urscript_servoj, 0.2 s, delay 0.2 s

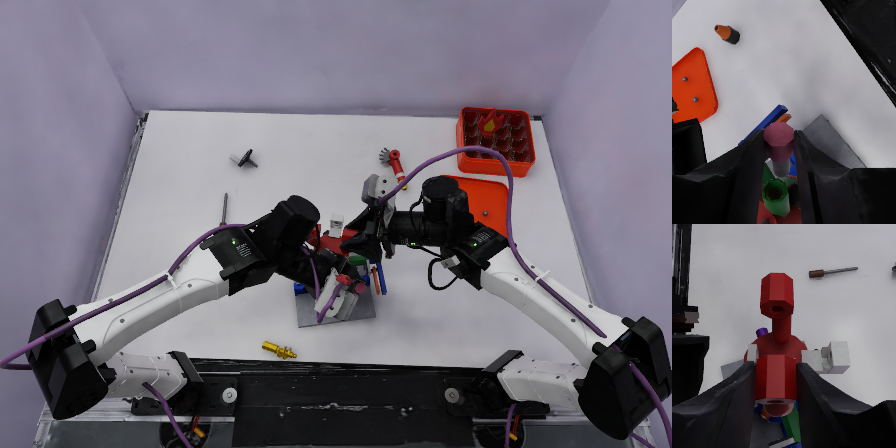R joints 34 70 50 -1 -42 -14, 233 -10 249, 19 95 -26, 98 -19 1, 26. L joints -52 74 62 -30 42 63, 145 -27 228, -19 -84 -51, -76 45 -47, 20. Camera -166 15 965, 51 0 -86, 0 -100 0
servoj([0.5967, 1.2219, 0.8800, -0.0132, -0.7359, -0.2424]) # right
rq_move(179) # right
servoj([-0.9049, 1.2875, 1.0788, -0.5197, 0.7352, 1.1059]) # left
rq_move(198) # left

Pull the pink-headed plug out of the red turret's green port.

rq_move(137) # right
servoj([-0.9195, 1.2704, 1.0831, -0.5142, 0.7067, 1.0462]) # left
rq_move(255) # left
